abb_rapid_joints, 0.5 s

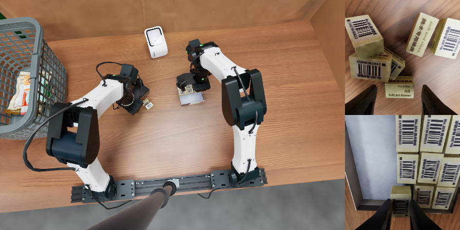R joints 15 128 97 -64 0 -81, 397 -151 37, -4 -1 -100, 100 9 -4, 19. L joints -16 111 70 -46 -1 25, 335 146 31, 5 -1 -100, -67 -74 -2, 47. Camera 20 -10 824, 32 -2 -95, -9 -100 -1
T_ROB_R: MoveAbsJ [14.5,127.5,97.2,-64.4,-0.1,-80.6], vmax, fine, tool0;
T_ROB_R: g_MoveTo 19.1;
T_ROB_L: MoveAbsJ [-16.4,111.3,69.8,-46.5,-0.9,24.6], vmax, fine, tool0;
T_ROB_L: g_MoveTo 47.2;

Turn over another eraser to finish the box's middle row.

T_ROB_R: MoveAbsJ [14.4,127.9,97.2,-63.7,-0.3,-81.5], vmax, fine, tool0;
T_ROB_R: g_MoveTo 12.6;
T_ROB_L: MoveAbsJ [-16.5,113.1,69.9,-46.4,-1.0,24.0], vmax, fine, tool0;
T_ROB_L: g_MoveTo 46.7;
